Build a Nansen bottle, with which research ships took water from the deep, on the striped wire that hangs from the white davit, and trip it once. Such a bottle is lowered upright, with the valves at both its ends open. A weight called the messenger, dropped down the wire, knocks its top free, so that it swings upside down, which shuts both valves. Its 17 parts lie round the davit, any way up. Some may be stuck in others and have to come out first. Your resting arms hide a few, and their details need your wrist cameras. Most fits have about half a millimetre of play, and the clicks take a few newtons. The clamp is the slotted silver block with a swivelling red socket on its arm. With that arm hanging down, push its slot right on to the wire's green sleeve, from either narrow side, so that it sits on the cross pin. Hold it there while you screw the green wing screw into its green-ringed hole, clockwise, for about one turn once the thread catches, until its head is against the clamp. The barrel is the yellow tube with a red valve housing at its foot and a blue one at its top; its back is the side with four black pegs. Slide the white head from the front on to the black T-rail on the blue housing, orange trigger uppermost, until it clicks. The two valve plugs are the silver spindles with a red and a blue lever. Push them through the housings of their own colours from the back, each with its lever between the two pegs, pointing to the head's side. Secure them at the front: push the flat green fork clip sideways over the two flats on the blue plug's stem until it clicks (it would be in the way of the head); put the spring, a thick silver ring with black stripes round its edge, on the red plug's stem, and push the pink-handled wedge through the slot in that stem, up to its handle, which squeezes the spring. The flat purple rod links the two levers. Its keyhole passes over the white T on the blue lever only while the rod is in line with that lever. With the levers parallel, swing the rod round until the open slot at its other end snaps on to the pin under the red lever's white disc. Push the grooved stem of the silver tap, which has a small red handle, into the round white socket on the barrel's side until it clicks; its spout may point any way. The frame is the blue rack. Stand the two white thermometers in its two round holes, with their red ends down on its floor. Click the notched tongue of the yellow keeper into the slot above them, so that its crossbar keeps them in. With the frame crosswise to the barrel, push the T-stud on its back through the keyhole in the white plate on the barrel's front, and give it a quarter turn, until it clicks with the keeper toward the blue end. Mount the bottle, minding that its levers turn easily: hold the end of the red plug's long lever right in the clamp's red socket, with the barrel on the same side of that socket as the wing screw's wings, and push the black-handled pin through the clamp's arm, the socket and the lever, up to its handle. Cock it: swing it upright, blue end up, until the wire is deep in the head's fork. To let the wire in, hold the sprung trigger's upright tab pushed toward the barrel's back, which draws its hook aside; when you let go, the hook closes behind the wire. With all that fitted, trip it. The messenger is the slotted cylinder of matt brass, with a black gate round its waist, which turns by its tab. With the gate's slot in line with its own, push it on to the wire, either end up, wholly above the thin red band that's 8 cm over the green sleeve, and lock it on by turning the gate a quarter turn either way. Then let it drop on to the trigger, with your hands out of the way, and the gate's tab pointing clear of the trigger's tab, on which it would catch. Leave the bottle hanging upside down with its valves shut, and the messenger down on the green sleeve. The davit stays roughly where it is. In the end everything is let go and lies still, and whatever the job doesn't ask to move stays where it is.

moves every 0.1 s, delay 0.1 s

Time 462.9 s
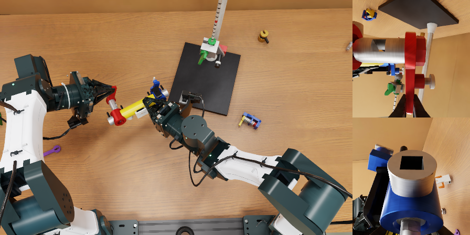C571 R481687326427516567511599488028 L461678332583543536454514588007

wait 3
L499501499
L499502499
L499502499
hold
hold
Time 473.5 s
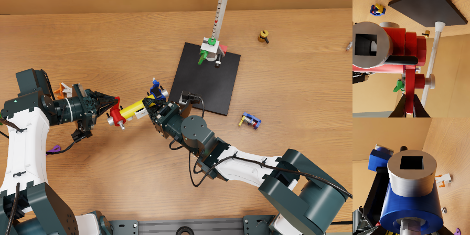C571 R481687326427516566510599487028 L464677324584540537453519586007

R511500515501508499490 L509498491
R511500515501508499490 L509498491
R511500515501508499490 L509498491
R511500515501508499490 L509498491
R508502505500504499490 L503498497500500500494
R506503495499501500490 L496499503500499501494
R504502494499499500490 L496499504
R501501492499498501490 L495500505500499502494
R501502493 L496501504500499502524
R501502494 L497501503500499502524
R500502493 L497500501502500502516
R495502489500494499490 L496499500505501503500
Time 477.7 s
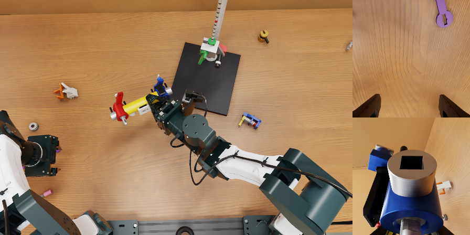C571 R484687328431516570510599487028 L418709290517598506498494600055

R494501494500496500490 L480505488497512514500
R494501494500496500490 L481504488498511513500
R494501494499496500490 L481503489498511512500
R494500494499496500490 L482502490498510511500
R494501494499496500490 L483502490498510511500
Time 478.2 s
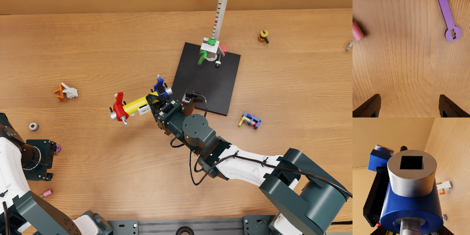C571 R484687328431516570510599487028 L415710287510599502504497600055

R494500494500496501490 L483503490498510511500
R494499494500496501490 L485502492498510510500
R494500494500496501490 L487501494499509509500
R494500494500496500490 L488501495499508508500
R494500494499496500490 L489501496500507507500
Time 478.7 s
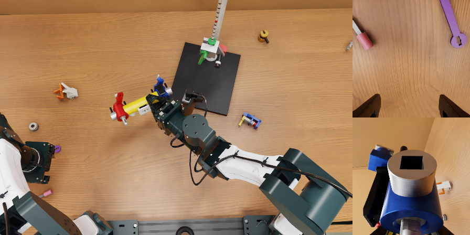C571 R484687328431516570510599487028 L413711285506600500507500600055

R494501494499496500490 L489501496500507507500
R494500494500496501490 L490501497500507507500
R494499494500496501490 L490501497500507507500
R494500494500496501490 L490501497500507507500
R494500494499496500490 L490501497500507507500
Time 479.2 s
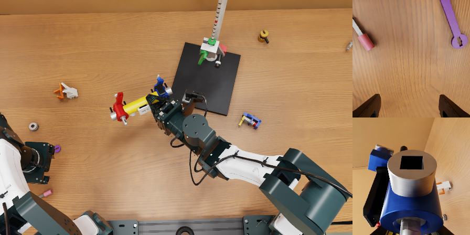C571 R484687328431516570510599487028 L413711285506600500507500600055

R494501494499496500490 L490500497500507507500
R494500494500496500490 L490501497500507507500
R494500493500496501490 L493500497500506505500
R494500494500496501490 L494500497500505505500
R494500494500496501490 L494500498500505504500
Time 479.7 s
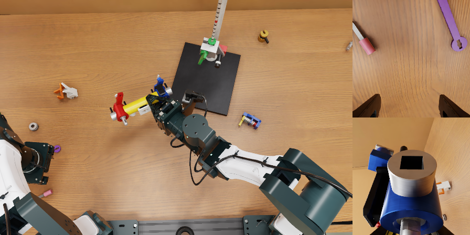C571 R484687328431516570510599487028 L412711285504600500509500600055

R494501494499496500490 L494500498500505504500
R494501494499496500490 L494500498500505504500
R494501494499496500490 L493500498500505504500
R494501494499496500490 L494500498500505504500
R494500494499496500490 L494500498500505504500
R494500494500496500490 L494500498500505504500
R494500494500496501490 L494500498500505504500
R494499494500496501490 L494500498500505504500
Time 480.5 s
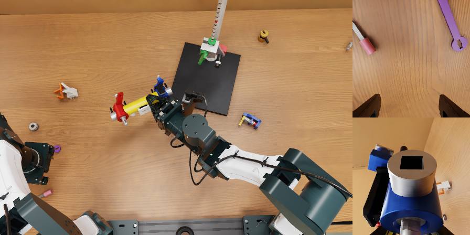C571 R484687328431517570510599487028 L412711285503600500510500599055

R494500494500496501490 L495500498500504503500
R494500493499496501490 L497500498500502502500
R494500493499496500490 L498500499
R494501494499496500490
R494500494500496501490
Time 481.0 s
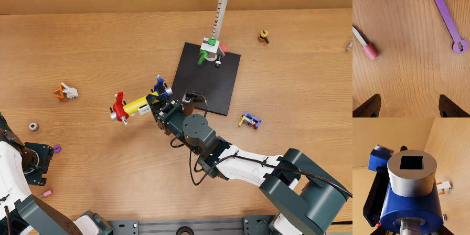C571 R484687328431516570510599487028 L411711284501600500513500599055

R494499494500496501490
R494500494500496501490
R494501494499496500490
R494501494499496500490
R494500494499496500490
R492494496501495500490 L497495507503502501500
R489488497502495499490 L493489514507503501500
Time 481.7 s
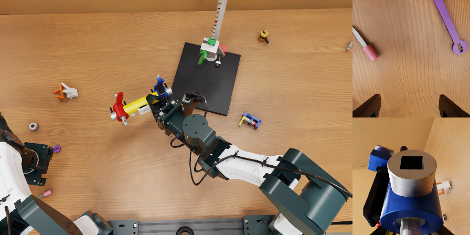C571 R484687328431517570511599487028 L410711284500600500513500599055

R489488495502495495490 L492486517509506501500
R491488493501494493490 L491484520512509500500
R495487491501493489490 L490488524514513499500
R495485489501492487490 L489493526516516498500
R495484488502491485490 L492502525516519497500
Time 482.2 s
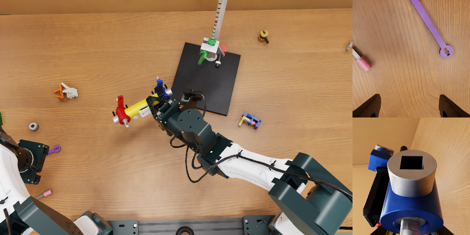C571 R485690327434533567529594482028 L406709288499599511523490597055

R494483488502490484490 L496509522516520496500
R494484487502489484490 L497513522517522498500
R493484486502488483490 L498516521517522499500
R493486485501487483490 L497515521517523501505
R492487485501486483490 L497514520517523502505
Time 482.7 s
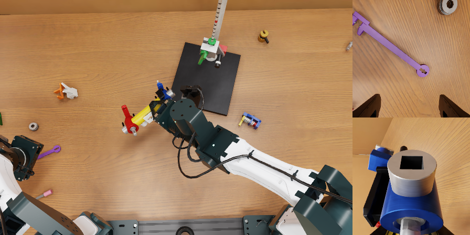C571 R487690324442556559557580480028 L399713296497594533545472585058

R492490486500485483490 L497512518517523503500
R492494487499485482490 L497511517517523504500
R492494487499484482490 L498510516517522506500
R492497487498483482490 L499509515516522507500
R493503487497483481490 L501507513516522508500
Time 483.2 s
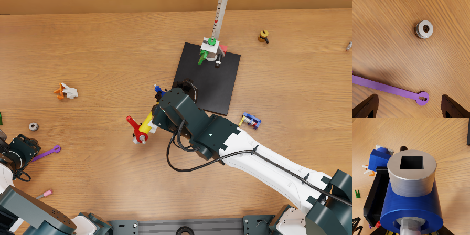C571 R489687320453574549579559487028 L393717302494585552568465565060

R493505487496483480490 L500506512516522509500
R493505486495483481490 L501505511515522510500
R493505487495482482490 L502504510515521510500
R494505487495482482490 L503503509515521512500
R494507486494482482490 L504502508514520512500
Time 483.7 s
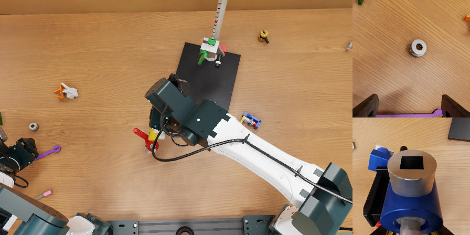C571 R491687316468588535594534499028 L387718304491573568586472542060

R494508486493481482490 L506501506514520513500
R496509487493481483490 L506500506514520514500
R497509487493480484490 L507501505513519514500
R497510486493480485490 L508501506512519514500
R496510485494478486490 L511503511511518511500
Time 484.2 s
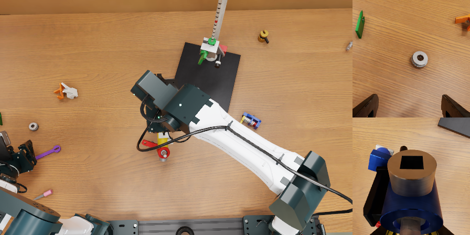C571 R492687313484596521598513517028 L385718305488560579597490522060

R497511486495478488490 L513504514509516508500
R497511488496482491490 L514505513507513504500
R499512488496483493490 L513505512505510501500
R500513487496483493490 L511506512504507500500
R501514485496483493490 L510507512504506499500
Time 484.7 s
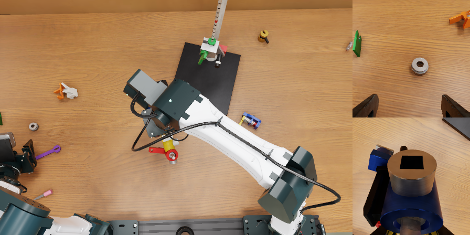C571 R492687311489598517593504537028 L384718308488553584599503512060

R501514485496485493490 L511507511503506497500
R500514485496482493490 L512508511502506496500
R501513485497478493490 L511506513503506496500
R501513486497482494490 L511504512503505496500
R501513486496487495490 L510503509502504496500
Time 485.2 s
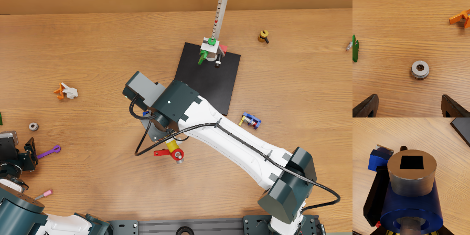C571 R492687310489598516584501555028 L384720310489552585599504510060

R502513487496492495490 L510502508502504496500
R502513487496495495490 L510502507502504495500
R502513487495497496490 L510502507502504495500
R502513487495497496490 L510502507502504496500
R502513487495498496490 L510502507502504495500
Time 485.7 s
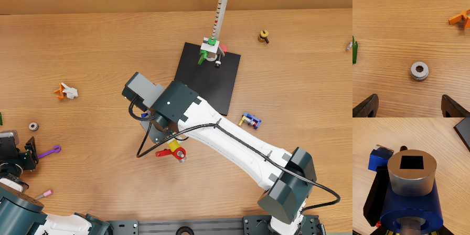C571 R491687310489598516581500559028 L384720310489552585599504510060

R502513487495498496490 L510502507502504495500
R502513487495498496490 L510502507502504495500
R502513487495498496490 L510502507502504495500
R502513487495498496490 L510502507502504495500
R502511489496498497490 L508501506502503496500
R501508493496499498490 L505500504502502498500
R500506496497500498490 L502499503
R500504497 L501499502
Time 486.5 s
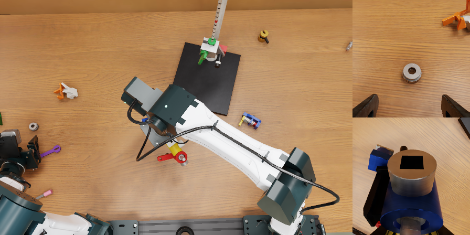C571 R492690307492599514580499560028 L386721311493551586600501508060

R499504498 L502500502
R498503499 L501500502
R498503498
R498503498
R498503499
R498503499
R498503499
R498503499
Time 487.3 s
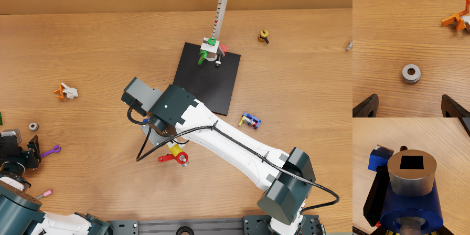C571 R492690307492599513580498560028 L387721312493551586600501507060

R498503499
R497502499
R497500499
R499499497501492501490 L497497502
R501500495502484500490 L494496503500500501500
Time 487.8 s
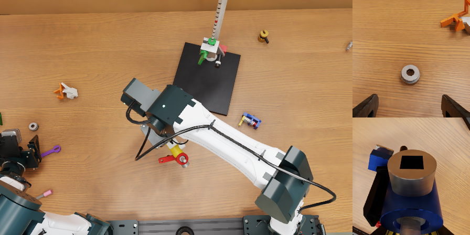C571 R492691307493599512579498561028 L387721312494551586600500507060

R503502493502477499490 L494496503
R504501491503474499490 L496497502
R504497491503473500490 L498499501
R504493491504472501490 L499500500
R503491492505472502490
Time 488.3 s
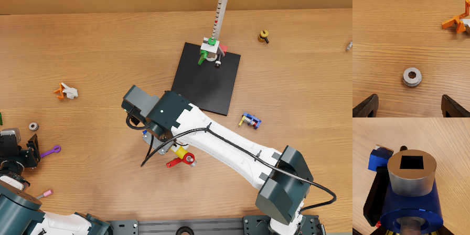C571 R493696304495599510558495581028 L386720313494550586600501507060

R503492492505471502490
R504494492505471501490 L499500499
R505495492505471501490 L500500499
R504495492505472501490
R504495492505472502490 L500501499
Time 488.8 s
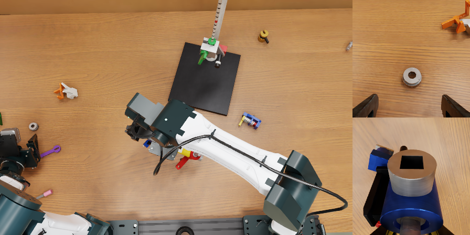C571 R494698300493599510528492596028 L386720313494550586600501507060

R504495492506472502490
R505495492506471502490
R505495492506471502490 L501501498
R504496492507471502490 L501501498
R504497492507472502490 L501501498
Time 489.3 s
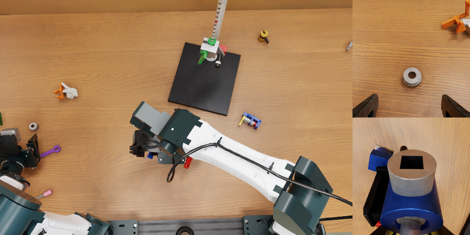C571 R496700297489599512494488599028 L386720313494550586600501507060

R505497491507472502490 L501501498
R505497492508472502490 L501501498
R505497493508472502490 L501501498
R504498493508472501490 L501502498499500499500
R505499493508472501490 L501501498
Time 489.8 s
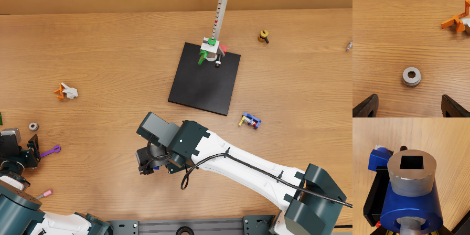C571 R497703294484598513462481590028 L386721312494550586600501507060

R504499492509472502490
R505498492509473502490
R503495495507480502490
R503496496507481501490
R502497496508481502490
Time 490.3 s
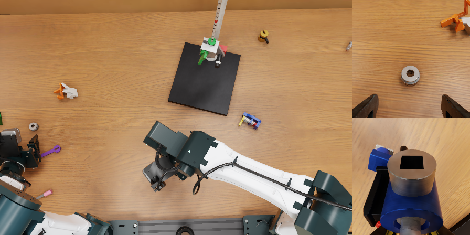C571 R498705291480597515437476574028 L387721312494551586600500507060

R503497496507484502490
R503496496507485502490
R502496497507486502490
R502496497506488502490
R502495499506490502490
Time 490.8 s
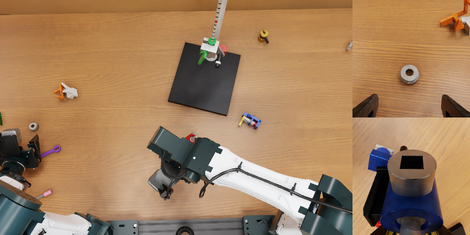C571 R499707289477596516425472560028 L387721312495551586600500506060

R502494500505493502490
R501493501504496502490
R501493501503498502490
R501493501503499502490
R501493501503499502490
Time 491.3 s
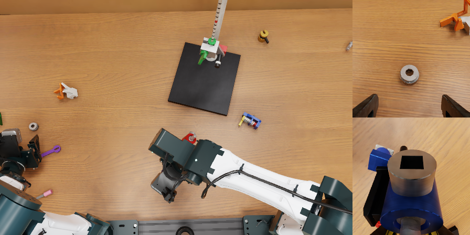C571 R499707288476596516422472556028 L387721312494551586600500506060

R501493501503499502490
R501493501503499503490
R501493501503499502490
R501493501503500502490
R500493502503500503490
R500493502503500503490
R501493502503500502490
R501493502503500502490
R501493502503500502490
R501493502503500502490
R501493502503500502490
R501494502502500502490
R501496501
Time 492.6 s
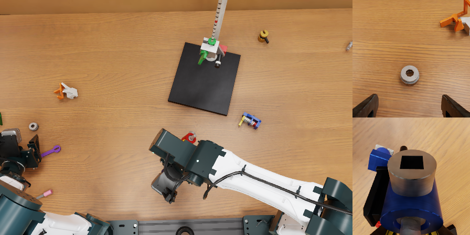C571 R499705288475595517422469555028 L387721312494551586600500506060

hold
hold
hold
R501507501 L498501507502500500500
R501513501500500499490 L496502513
R502514500 L496509521503500498500
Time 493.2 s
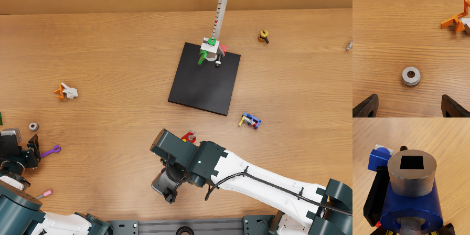C571 R499706288474595518422468554028 L386720313493549587600503506060

R502513500 L497517525503500495500
R501511500 L497516520502499494500
R501512500 L497516516500498494500
R501514500 L496514515500497496500
R501514500 L496514513499497497500
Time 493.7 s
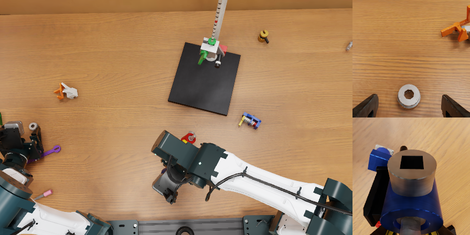C571 R499708289473594519422467554028 L386724321496546589600500504060

R502514500 L497515510498497497500
R502514500 L495514508498497498500
R501514500 L494513509499497499500
R502513500499500498490 L495513508499497499500
R502512500 L496512506499498498500
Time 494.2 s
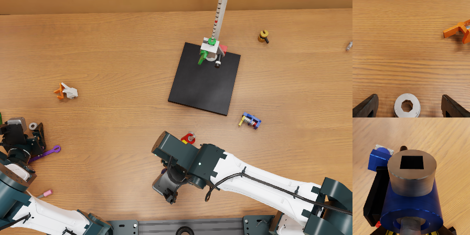C571 R499709289472594519423466554028 L387727324497546589600499504060

R502513499 L496512506498498498500
R501514500 L496512507498498499500
R501513500 L496510506
R502512500498500497490 L496509504
R502511500498500497490 L495507503
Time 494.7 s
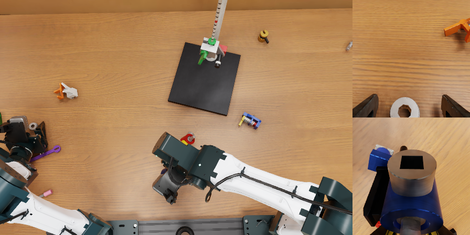C571 R499711289472594519423466554028 L387729325497547588600498504060

R502511500498500497490 L495507503
R501510500498500497490 L495507503
R501510500 L495507503
R501510500 L496508503
R501509500 L496508503
R501509500 L496508503
R501507500 L496507503
R500503500 L496507502
L496507502
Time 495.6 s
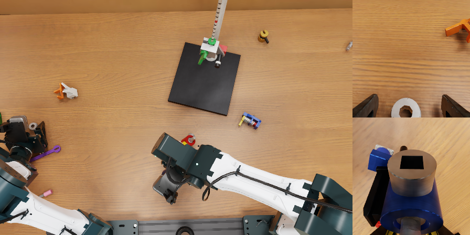C571 R500713288474595518422469554028 L387729325497547588600498505060

L496507502
L496507502
L496507502
L497506502
L498503502
L499502501
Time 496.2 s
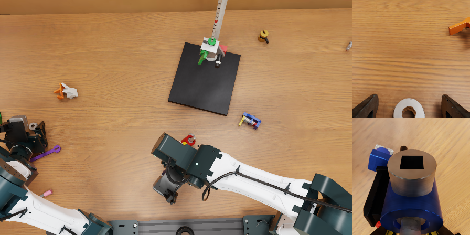C571 R500714288475595518422469554028 L386730326496547588600498506060

L499503500
L499503500
L499503500
L500503500
L500502500
L500502499
L500502499
L500503500
L501504501
L501504501
L501504500
L501504499
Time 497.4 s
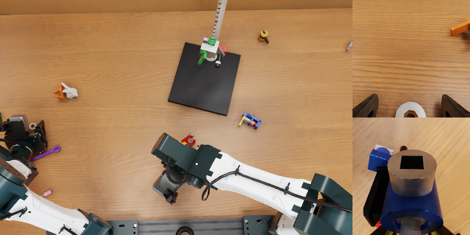C571 R500714288475595518422469554028 L386730327496547588600498506060

L501504499
L501504499
L501504499
L501504499
L501504499
L501504499
L502504499499499499460
L502504499499499499460
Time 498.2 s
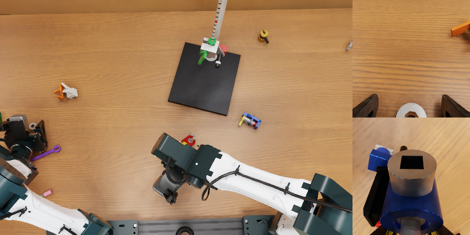C571 R500714288475595518422469554028 L385730327495547588600499506039

L503504498499500498462
L504503498499500498474
L504503498499500498475
L504503498499501498475
L504503498
L504503498
L504503498
L504503498
L504503498
L504502499
L504502498
L504502499
L504502499
L504502499
L504502498
L504502498
L504502499
L503502499
L503502499
L503497499
L503492499
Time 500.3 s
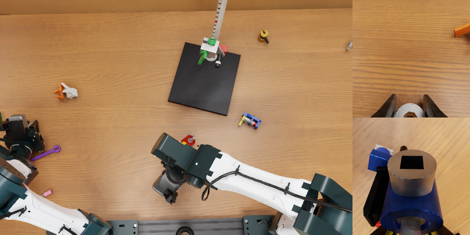C571 R500713288474595518422469554028 L385730327495547588600498507026

L503486499500501500490
L502480500501501502490
L506473501502504503490
L509467503502506504490
L514461503502510506490
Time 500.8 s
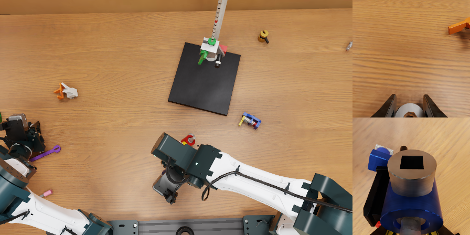C571 R500713288474595518422469554028 L388729325499552585599491506026

L517457504502512508490
L522456505503516510490
L526455506504519511490
L530458509504522511490
L532459513505524511490
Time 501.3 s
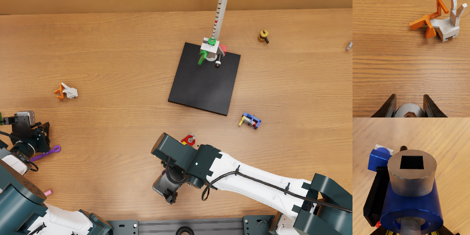C571 R500713288474595518422469554028 L401722323515561578599487491026

L534465518505524511490
L535470521505524511490
L521474518507518510490
L520480518507516509490
L524486519505517507490
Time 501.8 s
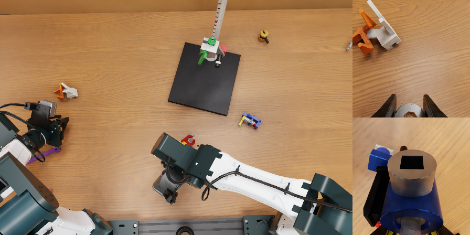C571 R500713288474595518422469554028 L415719327533565569593489466026

L528490519503517505490
L529492519502518505490
L531492517502518505490
L527490517504517506490
L528489515504517506490
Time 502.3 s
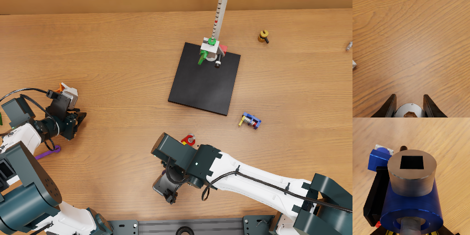C571 R500713288474595518422469554028 L431719332548568555582487445026

L531490514503518505490
L528490513504516505490
L530491512504517505490
L532490509504518505490
L529490510504517504490
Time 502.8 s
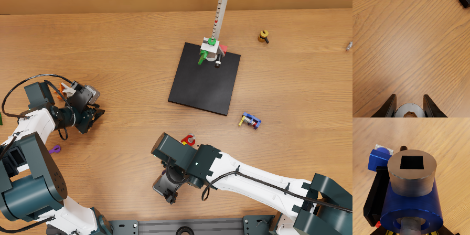C571 R500713288474595518422469554028 L446720334557572540568485428026

L530490508505517504490
L533491506504518504490
L530490506505516503490
L531490505505517503490
L532490502504518503490
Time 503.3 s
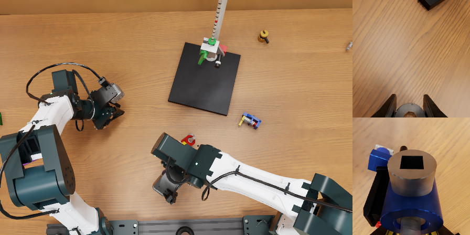C571 R500713288474595518422469554028 L461720333563574523551483416026

L529490503505517502490
L530490501505518502490
L532490499504518502490
L529490500505516501490
L530490498505517501490
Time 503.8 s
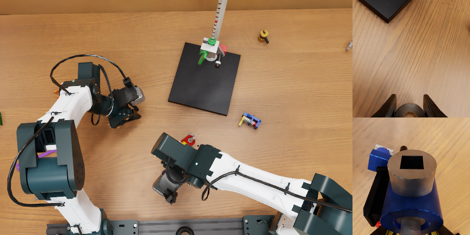C571 R500713288474595518422469554028 L476719329564577504530480407026

L532491494504519501490
L528491496505517500490
L529490494505517500490
L530490491504518500490
L527490494505516500490
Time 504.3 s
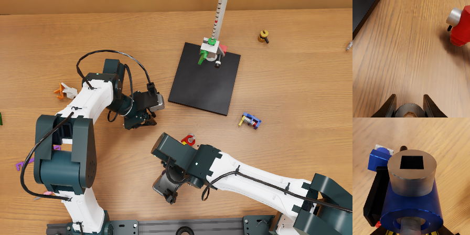C571 R500713288474595518422469554028 L488719322561578486508476403026

L529488493504517499490
L531486492503518499490
L528487495504516498490
L530484496505516498490
L531481495503517498490
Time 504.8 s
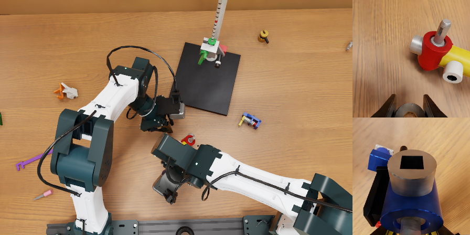C571 R500713288474595518422469554028 L500716315555578469487471405026

L532480496504516497490
L534478496503516496490
L532478495502514496490
L531478497503513495490
L524482499503510495490
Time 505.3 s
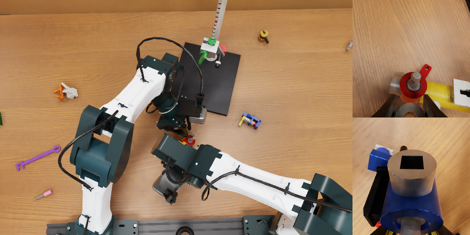C571 R500713288474595518422469554028 L513710310546577455468467411026

L520485498503508495490
L517487498503507495490
L517488496502507495490
L515489498502506495490
L512490500502504495490
